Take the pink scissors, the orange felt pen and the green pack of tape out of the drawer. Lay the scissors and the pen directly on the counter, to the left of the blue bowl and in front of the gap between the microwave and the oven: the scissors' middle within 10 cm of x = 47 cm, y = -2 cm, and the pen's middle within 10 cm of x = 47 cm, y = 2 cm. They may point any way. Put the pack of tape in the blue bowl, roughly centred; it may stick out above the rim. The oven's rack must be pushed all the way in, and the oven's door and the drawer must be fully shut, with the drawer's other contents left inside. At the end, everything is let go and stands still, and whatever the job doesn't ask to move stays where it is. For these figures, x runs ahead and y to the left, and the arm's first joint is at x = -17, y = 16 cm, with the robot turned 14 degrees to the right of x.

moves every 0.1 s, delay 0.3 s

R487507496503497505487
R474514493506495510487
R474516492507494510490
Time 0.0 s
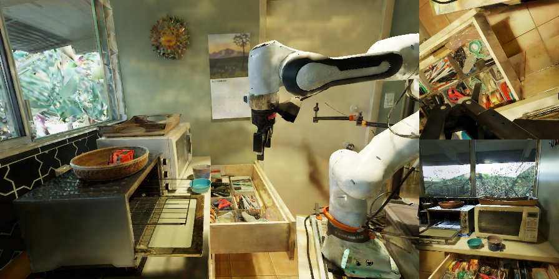C513 R546558415508597522452523416089e658504383

R471519490508494512487
R467520490509494514488
R473516492508495512489
R471518492509495513487
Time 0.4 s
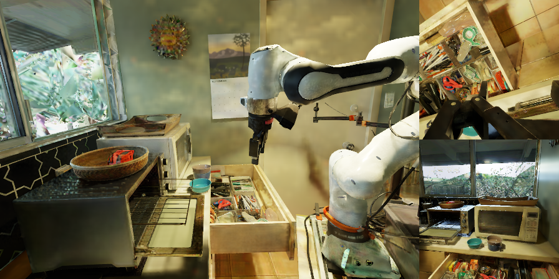C513 R539561413500596527454524414075e658504383

R468518493510494514487
R472515495509495512487
R471517494509494513481
R467518493510493514488
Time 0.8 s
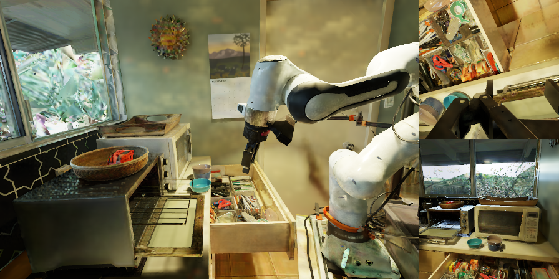C513 R530567410486593533457524413060e659505382

R471515495509495512490
R469518494509495512487
R465519494510494514487
R468516496508495512490
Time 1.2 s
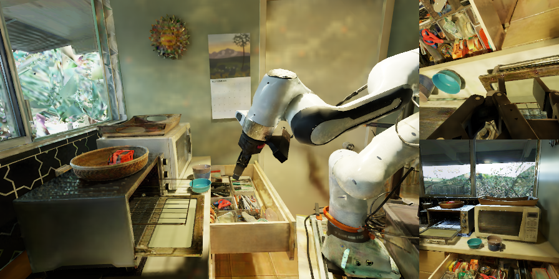C513 R520572407471588539460526412038e659506380

R468518497509495512487
R468516497508495511488
R468515496508495511488
R477511498506497508500
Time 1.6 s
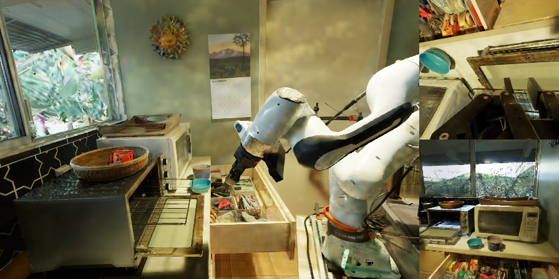C513 R510578404456579544463529412025e655505376

R479510499505498507487
R481507499504498506487
R482507499504498506489
R484507499503498505500
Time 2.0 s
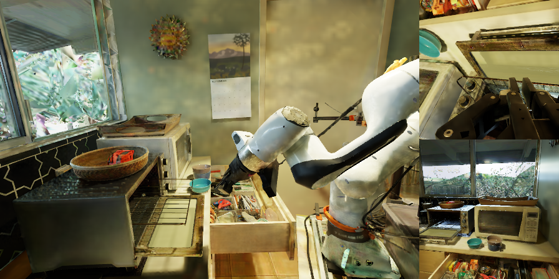C513 R504581402448572546465531412012e651505371

R485506500503498505500
R487506500503498505500
R487505500503498504500
R488505500503499504500
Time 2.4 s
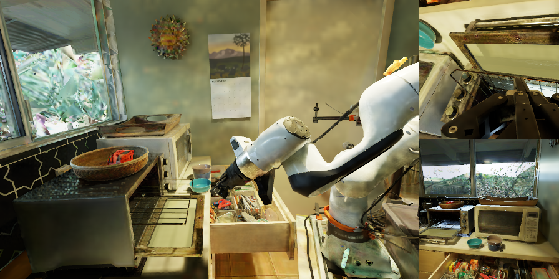C513 R499583401443567547465532412000e647505367

R489504500502499504500
R492502501502499503500
R494500502
R496499502
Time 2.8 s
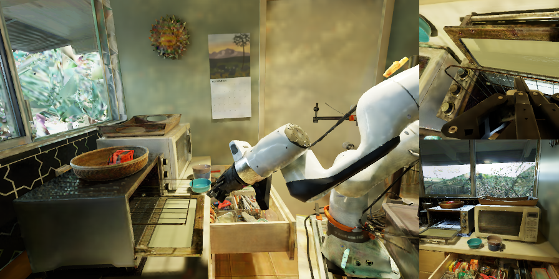C513 R497585400440564547466533412000e644506364

R496499502
R497499502
R497499502
R498499502
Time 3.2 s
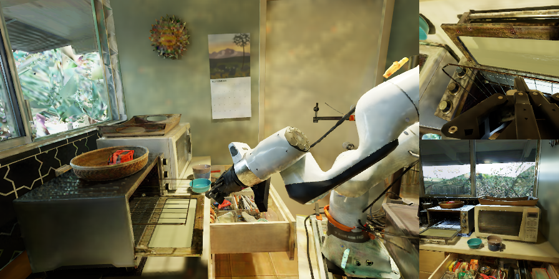C513 R495586400439563547467533412000e643507362

hold
hold
hold
hold
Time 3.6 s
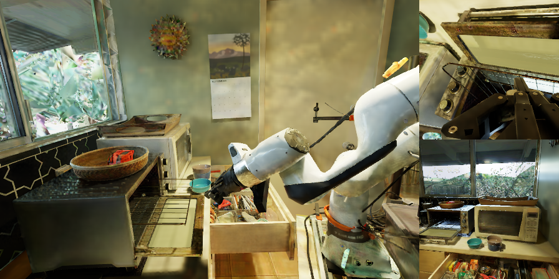C513 R495586401438562548466534412000e642507361

R491511501
R483523503
R475532505
R469537506
R467529503
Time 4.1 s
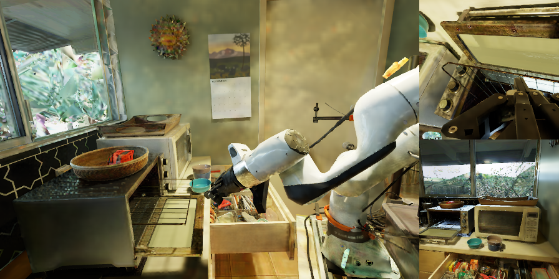C513 R494587401437561548466534412000e638508359

R466520500497501499500
R464510497497500499500
R461504495497500499500
R455500495497500499500
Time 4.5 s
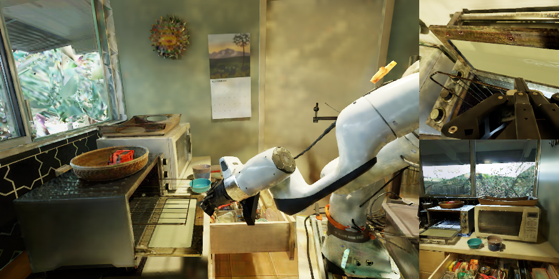C513 R487596404438561550465535413000e626510352

R451498495497500500500
R452495495497499500500
R448491495
R445488495
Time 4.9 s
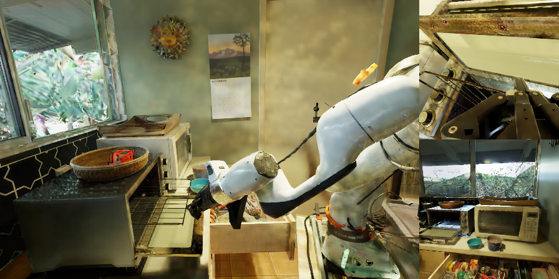C513 R476600404439562550465535413000e613510351

R448487495
R448486496
R450486496
R454486496
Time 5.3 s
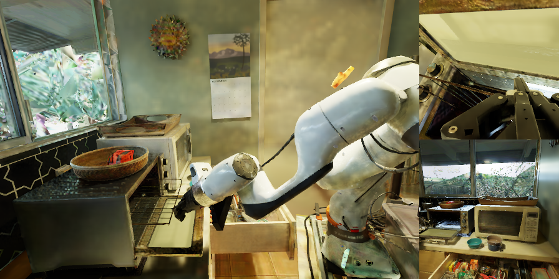C513 R465600404439562549465534413000e602511352

R461485496
R467485496
R471485496
R475485496
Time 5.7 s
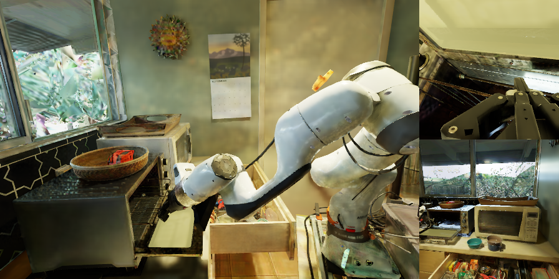C513 R453600404438562549464533413000e592512354

R480486496
R482486496
R483486496
R483486497
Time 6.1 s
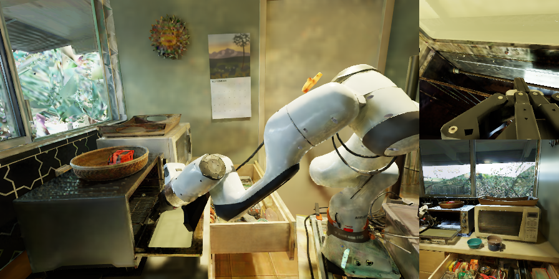C513 R446600404438562549464533413000e587513356

R483486497
R483486497
R486486497
R489486497
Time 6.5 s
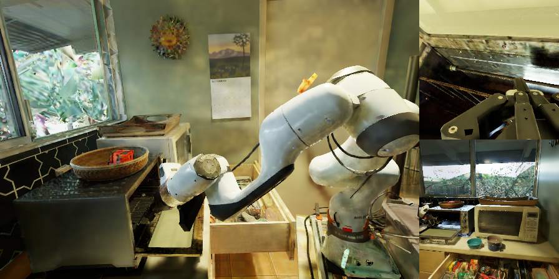C513 R443600404438562549464533413000e584514357

R492486497
R493486497
R494486496
R495488497
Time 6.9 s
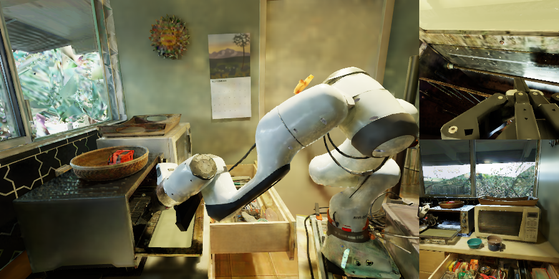C513 R441600404438562549465533413000e583514357

R496491497
R495492497
R495492498
R494492498
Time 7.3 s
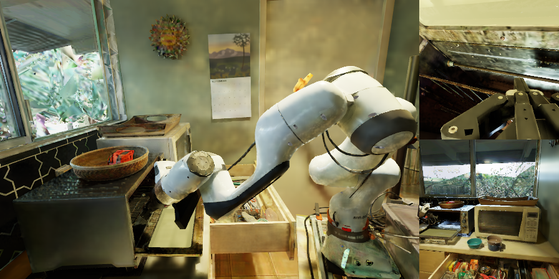C513 R441598404439563548466534412000e583513359

R494492498
R494492498
R494492498
R494492498
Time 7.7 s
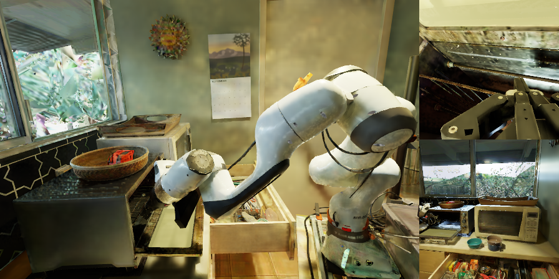C513 R441598404440564548466534412000e584512359

R494492498
R494492498
R509494494
R523496491
R535497488
R547502486
R557512488
R565525492499503498500
R569530494499504498500
R569530495499504499500
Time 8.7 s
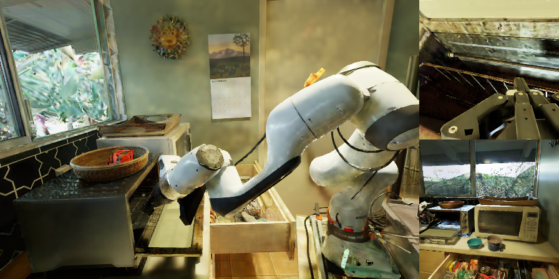C513 R446591398436561546468533411000e592510357

R567528496500504499500
R566526495501504500500
R565524494501504500500
R563522494501505501500
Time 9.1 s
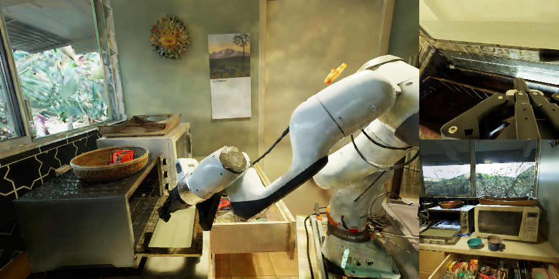C513 R458594393437563545469533411000e602509354

R562521494502505501500
R562521494502506501500
R560519495503506501500
R560519495503506501500
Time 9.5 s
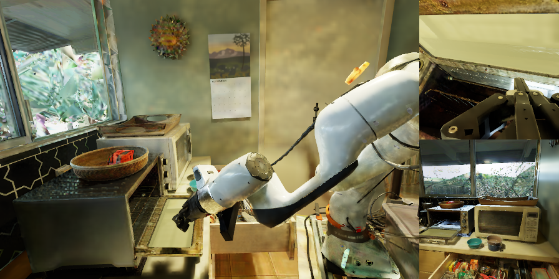C513 R473598385436564543470531410000e616509352

R559519496503506501500
R557519498503506501500
R550528502503506502500
R543537505502507502500
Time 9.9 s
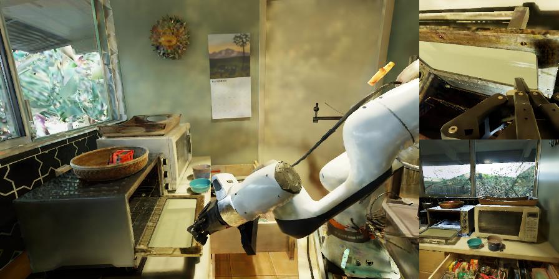C513 R485602376437564543471532410000e628511351

R534537512503507502500
R520539518503507502500
R509536522503506502500
R501534524503506502500
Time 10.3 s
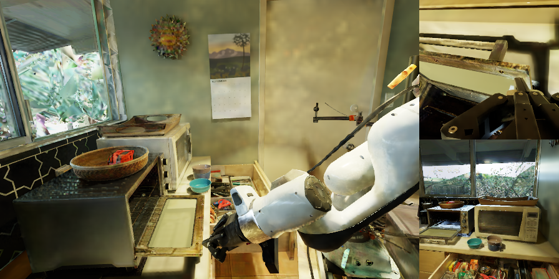C513 R495609369437565543471532410000e635513350

R499528524502506502500
R497522522502505503500
R497518520502505503500
R498516519502505502500
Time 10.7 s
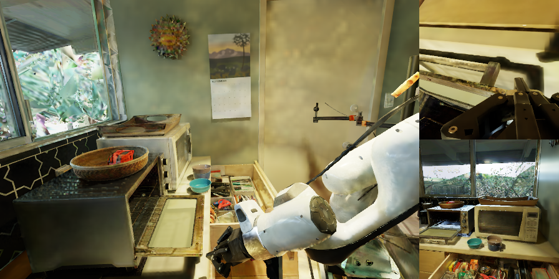C513 R494617369438565544470533410000e633517346

R499515520502505502500
R500515520502504502500
R501515520502504502500
R501515520502504502500
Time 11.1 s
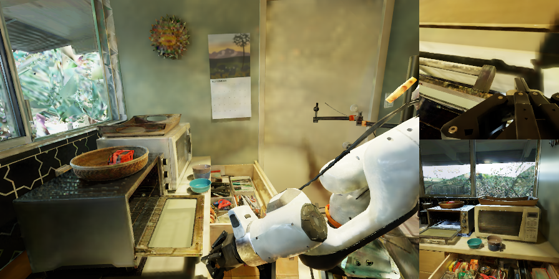C513 R491619369438564544470532410000e628519344

R502514521502505502500
R504513521502505502500
R507511521502505502500
R509510521503504502500
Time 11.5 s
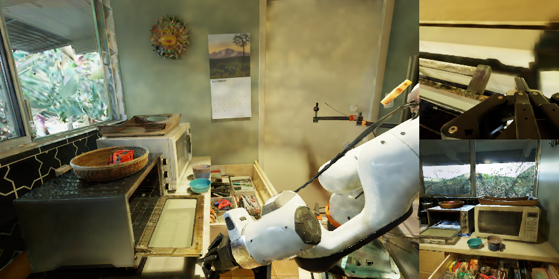C513 R488621368438565544470532410000e625520342

R510510521503504502500
R510510522503504502500
R510510522503504502500
R510509521502504502500
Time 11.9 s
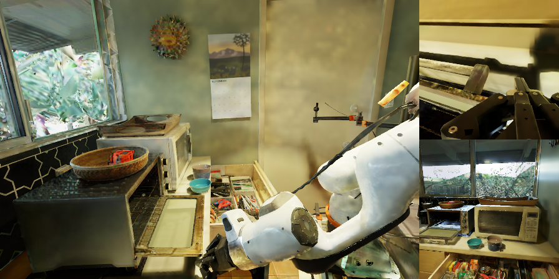C513 R487621368438565544469532410000e624520342

R508506515502503502500
R505503508
R502501501
R501499498
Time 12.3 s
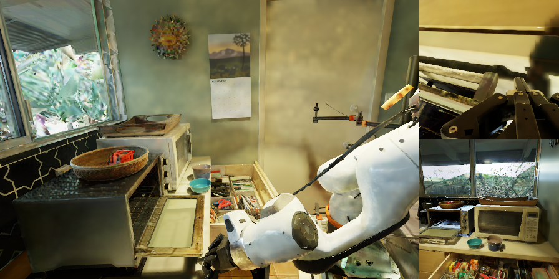C513 R489624373438563548466533412000e624522340

R501499496
R501499496
R501499497
R501499498
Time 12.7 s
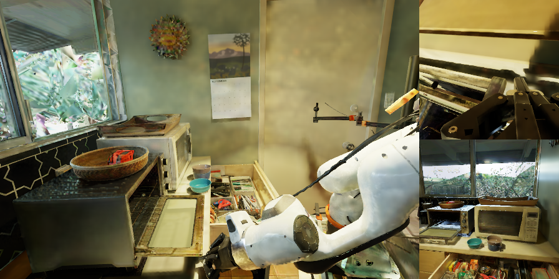C513 R490624374438561549465534413000e625524339

hold
hold
hold
hold
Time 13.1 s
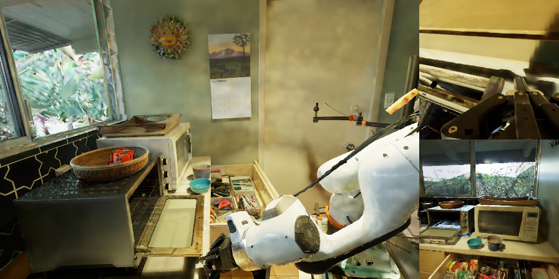C513 R490624374438561548465534413000e625524339

R496500499
R492500499499500498500
R492495500
R493490501
R494485502
R496482502
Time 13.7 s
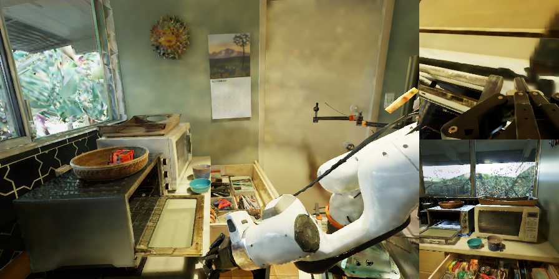C513 R489623373438562548465532412000e625523340

R497476501
R496470500502499498500
R493462500502498498500
R491457500502498498500
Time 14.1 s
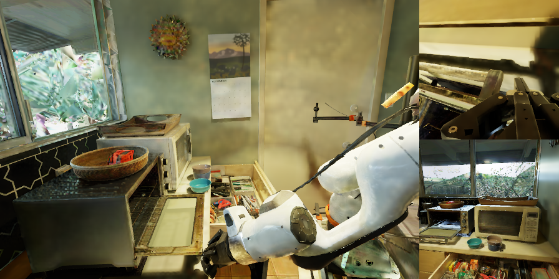C513 R488620374438563547464531412000e625521341

R485451500502498498500
R481449500503498498500
R475448500503498498500
R470448500503498497500
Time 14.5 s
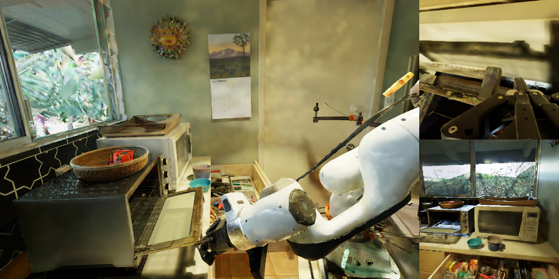C513 R486607374438563547464530412000e628516346

R464450500503498497500
R460451500503498497500
R453455501502498498500
R447458501502498498500
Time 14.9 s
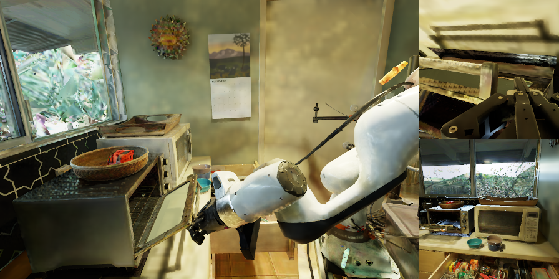C513 R481594374438562547464530412000e628512350

R445465502503498498500
R447473501503498498500
R456481499503498498500
R463487498503499498500
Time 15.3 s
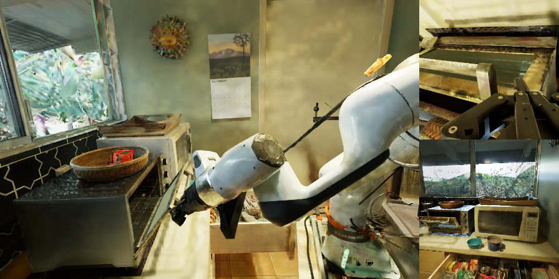C513 R469582374438563547464530412000e621508353

R469491496504498498500
R472493496504498498500
R477495497504498498500
R480496498504498498500
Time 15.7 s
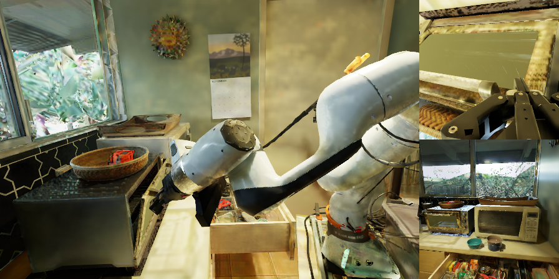C513 R457576375438563547464529412000e611507355

R483497498504498497500
R484498498503498497500
R485498499503498498500
R485499499503498498500
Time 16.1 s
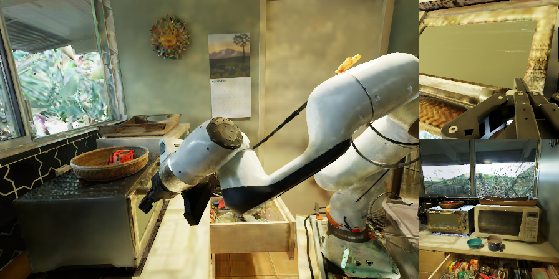C513 R452575375438563547464530412000e606508355

R485499499503498498500
R488500498503498498500
R491500498503498497500
R492499498503498498500
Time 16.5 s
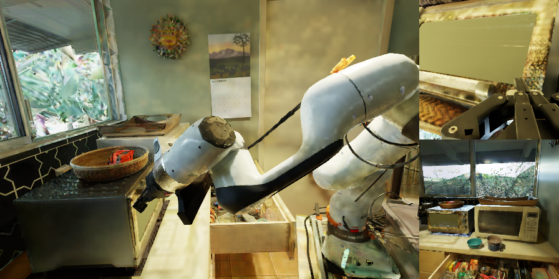C513 R449574375438563547464530412000e603508355

R492499498503498498500
R492499498503498498500
R492499498503498498500
R492498498502498499500
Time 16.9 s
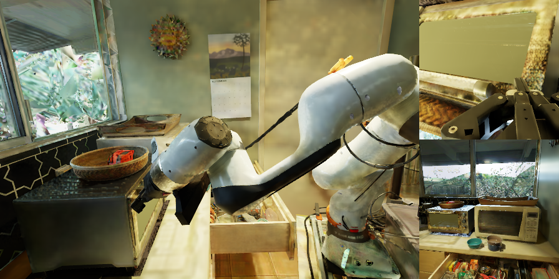C513 R448574375438563547464530412000e602508355

R492497499
R492497499
R492497499
R492497499
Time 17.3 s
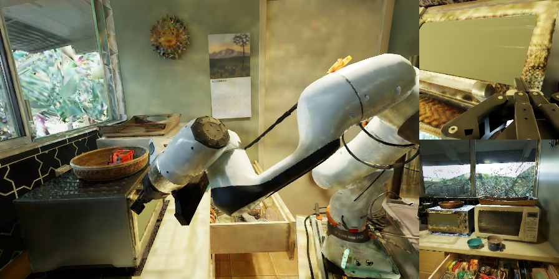C513 R448575375440564548464532412000e601508355

R492497499
R492497499
R492497499
R507496501
R522496504
R536495507
R537498506
R542504509
R544507514
